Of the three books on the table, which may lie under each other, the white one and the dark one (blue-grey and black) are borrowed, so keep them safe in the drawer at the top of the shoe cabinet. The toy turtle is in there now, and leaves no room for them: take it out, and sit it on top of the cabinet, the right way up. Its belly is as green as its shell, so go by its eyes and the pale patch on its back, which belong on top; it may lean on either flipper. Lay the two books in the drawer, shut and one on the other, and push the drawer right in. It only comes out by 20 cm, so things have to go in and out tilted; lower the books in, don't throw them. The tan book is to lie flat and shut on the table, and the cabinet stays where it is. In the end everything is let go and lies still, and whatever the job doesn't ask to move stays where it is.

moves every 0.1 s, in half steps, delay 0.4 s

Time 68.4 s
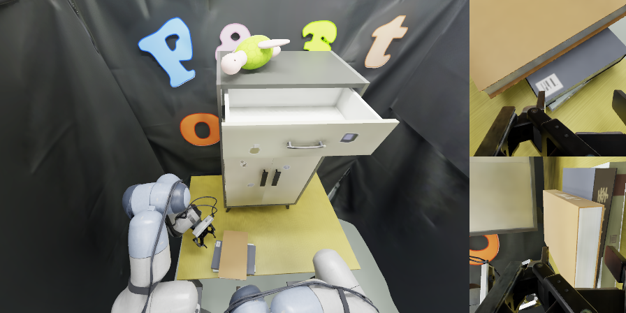C547 R508796283505521598499598479064e517666243 L466798342549576458435500424074e436638327

L491506531502516502500
L489512517500508502500
L488516512
L490516513
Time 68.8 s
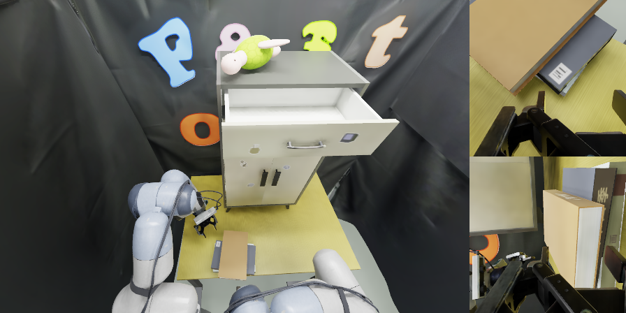C547 R508796283505521598499598479064e517666243 L465791352536578450419500441074e441636326

L492516513
L496516514
L498516510
L499514506
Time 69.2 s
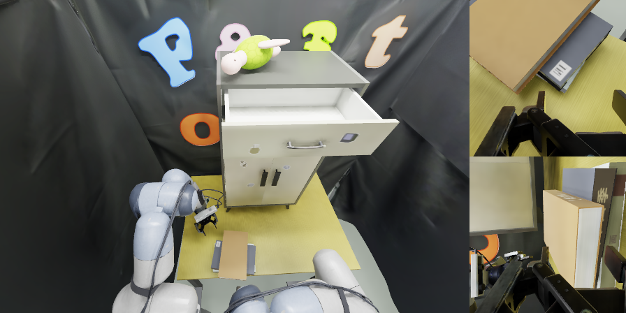C547 R508796283505521598499598479064e517666243 L465791353534579448417500444074e442636326

L499510504
L500504502
L500500500
L500496500
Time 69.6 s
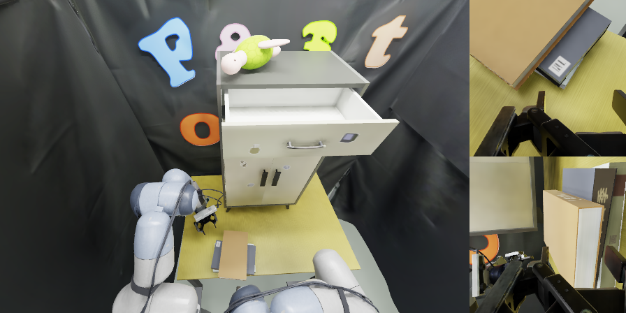C547 R508796283505521598499598479064e517666243 L464792355533579448416499445074e442637327

L500494498
L500494498
L500494498
L500494498
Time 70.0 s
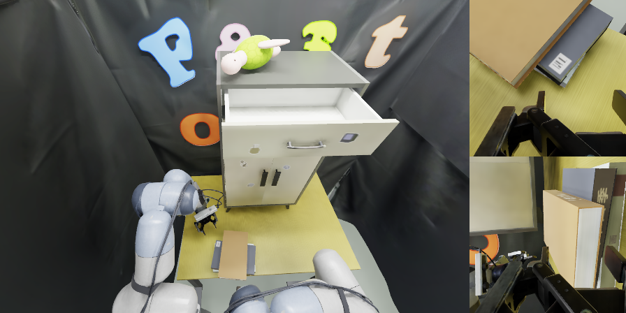C547 R508796283505521598499598479064e517667243 L464793355533579448416499446074e442639328

L500494498
L500494498
L500494498
R485514508508502499500 L500494498
R469530515516504498500 L500494498
R453550527525506498500 L500496498
R444568536531506497500 L500498498
R453562543529504494500 L501498496
R465548545525502494500 L501500496
R479526545517500495500 L501500496
R483504544511498496500
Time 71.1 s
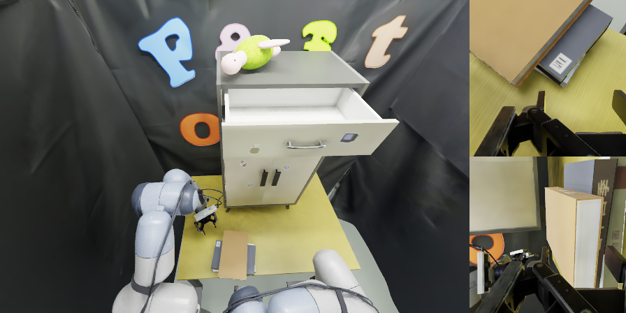C547 R504799285507516599498599484064e516672243 L464793356533579448416499445074e442639328

R484490528505496495500
R486484528503496496500
R490486527
R491488531
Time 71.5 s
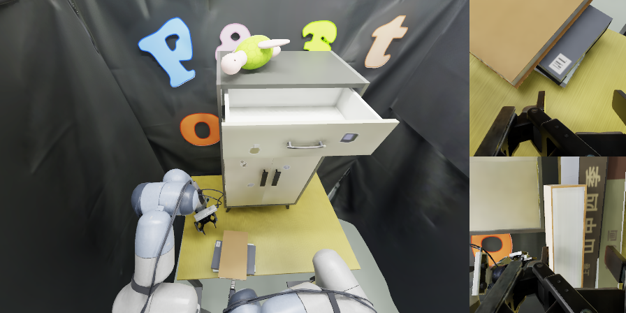C547 R501808293510505599498600495064e515687243 L464793355533579448416499445074e442639328

R496488528
R498490526497498495500
R500490524497498495500
R498490524497498495500
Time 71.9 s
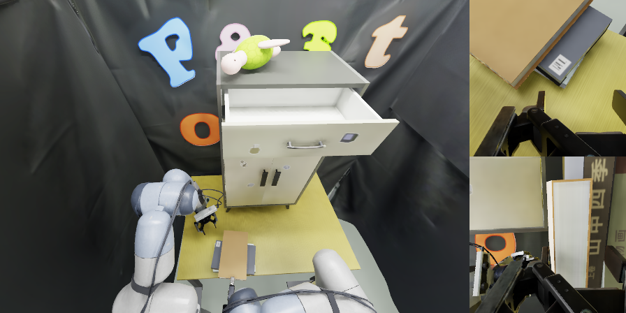C547 R500807297509503600498600497064e515689244 L464792355533579448416499445074e442639327

R498488526
R498488526
R499488522
R498488516
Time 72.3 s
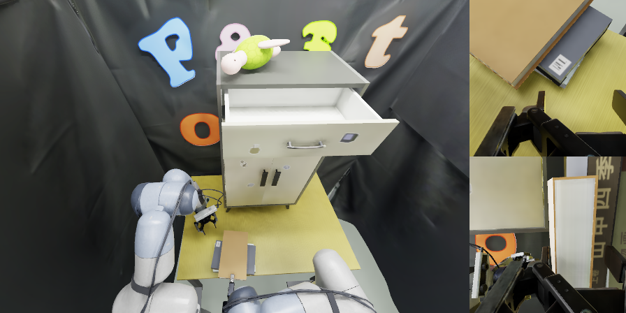C547 R500807301509502600498600498064e514689245 L464792355533579448416499445074e442639327

R498488510
R497486508
R497486506
R497486506
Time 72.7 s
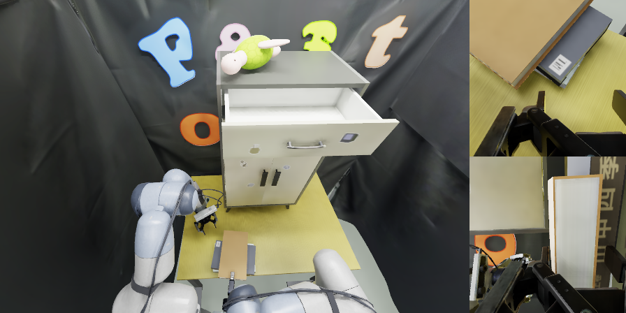C547 R500807304509502600498600498064e514689246 L464792355533579448416499445074e442639327

R495486505
R495484503
R496488499
R496492497
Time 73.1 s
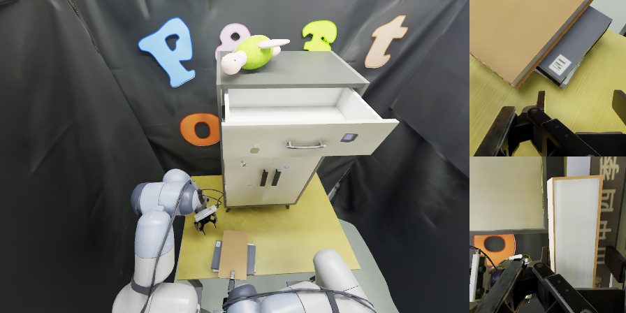C547 R500807304509503600499600497064e514688246 L464792355533579448416499445074e442639327

R497498495
R499502496
R498504498
R500504500
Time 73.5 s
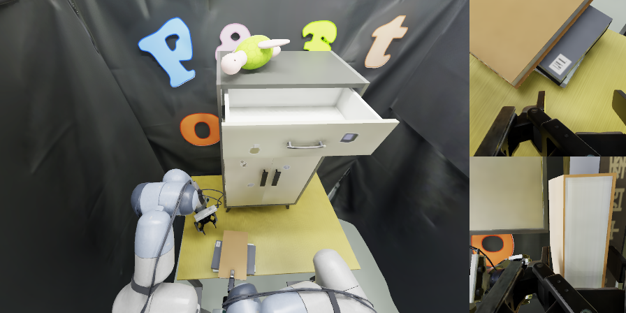C547 R500806305509504600499600496064e514686246 L464793355533579448416499445074e442639327

R502506500
R502506502
R502506502
R502506500
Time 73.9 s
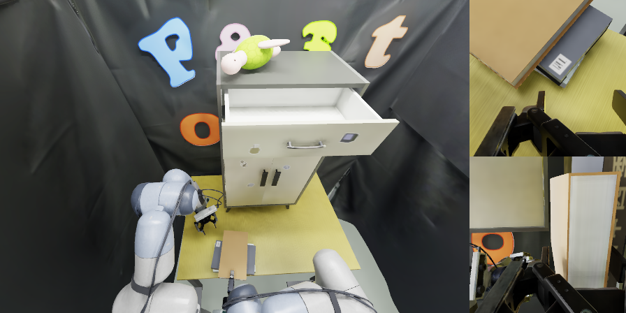C547 R499805304508504600500600496064e514685246 L464793355533579448416499445074e442639327

R502506500
R502506500
R502506500
R500504498
R498504498
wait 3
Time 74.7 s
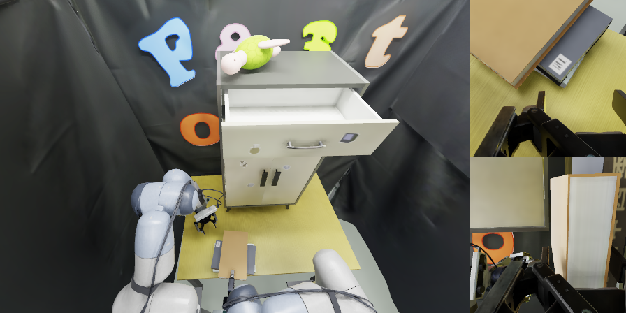C547 R500805305508504600500600496064e514685245 L464793355533579448416499445074e442639327

hold
hold
R504498501
R504498501
